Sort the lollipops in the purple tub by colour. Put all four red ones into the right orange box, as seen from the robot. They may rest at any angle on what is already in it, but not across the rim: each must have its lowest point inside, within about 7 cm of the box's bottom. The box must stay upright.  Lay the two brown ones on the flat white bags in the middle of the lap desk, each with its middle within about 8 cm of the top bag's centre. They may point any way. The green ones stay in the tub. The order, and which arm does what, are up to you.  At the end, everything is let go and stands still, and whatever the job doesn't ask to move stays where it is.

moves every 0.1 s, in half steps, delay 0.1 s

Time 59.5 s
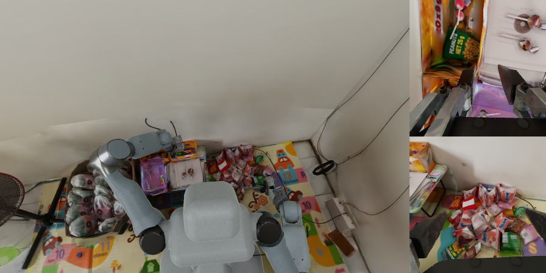C561 R575814356474558577594496535102e597766208 L450826390508599513538509408030e408684329

L468498461499490493500e483478470
L456498453497488492500
L443502443496484489500
L466502460497490492500
L466502460497490492500
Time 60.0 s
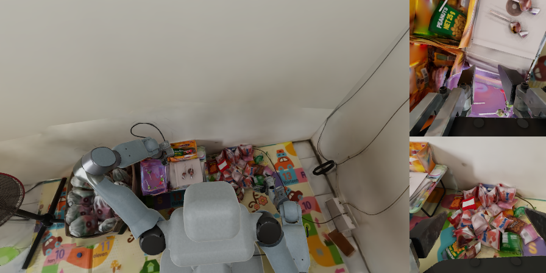C561 R575814356474558577594496535102e597766208 L440826380514598513548504413030e397682318

L460500453498488490500
L447502442496484489500
L468500459497490492500
L467506462498490495500
L462512454499490493500
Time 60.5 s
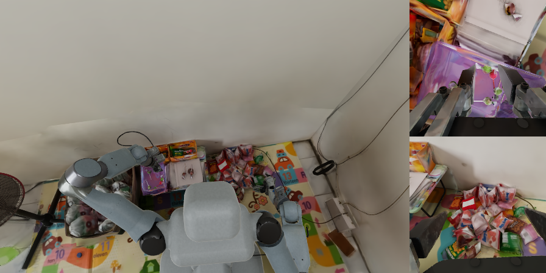C561 R575814356474558577594496535102e597766208 L431826370520597513557499418030e388684306

L452518442498486490500
L470512460497490492500
L481528469497494496500
L485540475
L482548467499498497500
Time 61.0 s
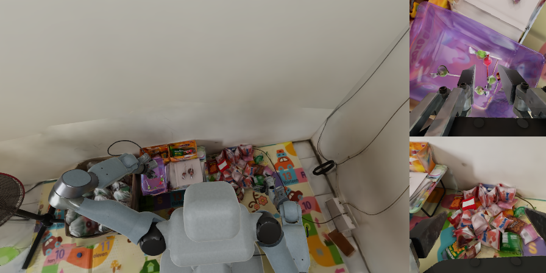C561 R575814356474558577594496535102e597766208 L423832360524596513562495422030e381687298

L485538475e483528490
L488526483
L496522494
L501522498
L503520499
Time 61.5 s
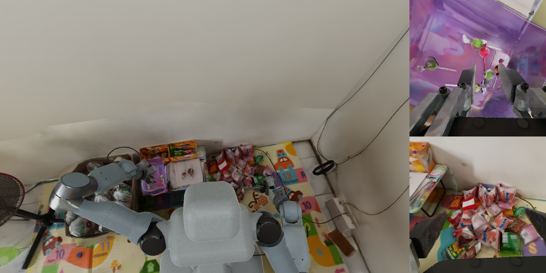C561 R575814356474558577594496535102e597766208 L421839357525596513563494422030e379692298

L502516501
L501514503
L502512501
L502512501
L502512501
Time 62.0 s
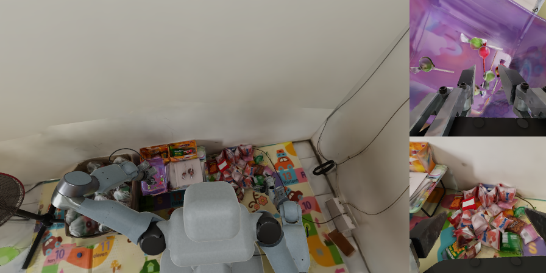C561 R575814356474558577594496535102e597766208 L422843356525596513563494422030e379694300

L501510503
L501504503
hold
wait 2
L506524507500498500500
L511546510498496499500
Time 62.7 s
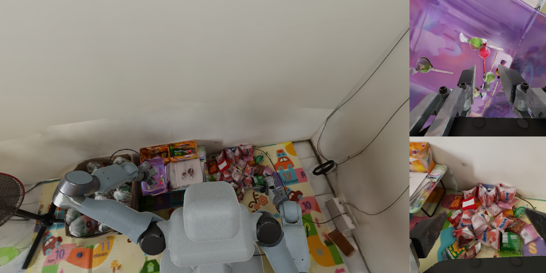C561 R575814356474558577594496535102e597766208 L422845357525596514563495423030e379697302

L510538502
L507532503
L508532506
L508532502
L508526502
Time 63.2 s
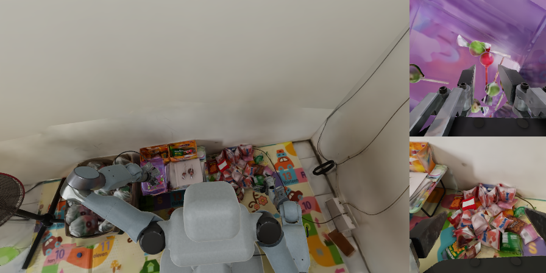C561 R575814356474558577594496535102e597766208 L425855358525596513564494423030e380702309

L505518503
L504514502
L504512502
L504512502
L503512504
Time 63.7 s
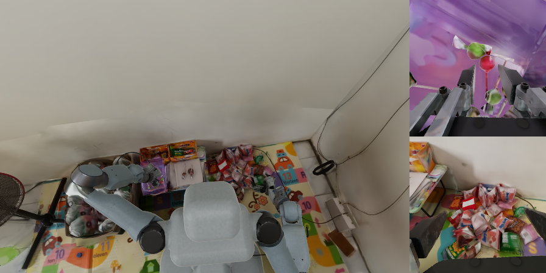C561 R575814356474558577594496535102e597766208 L426858359525596513564493423030e381705312

L503512504
L504512502e497514501
L502508501e496510498
hold
hold
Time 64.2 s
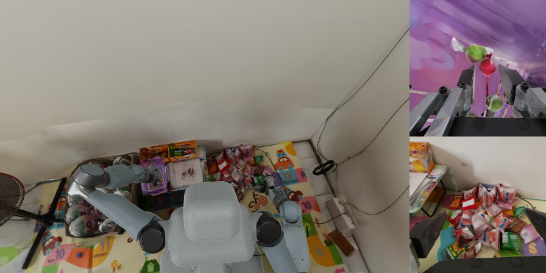C561 R575814356474558577594496535102e597766208 L426860359525596513564493423030e381707313

hold
hold
L500500500500500500470
L500500500500500500470
L500500500500500500479
L500500500500500500479
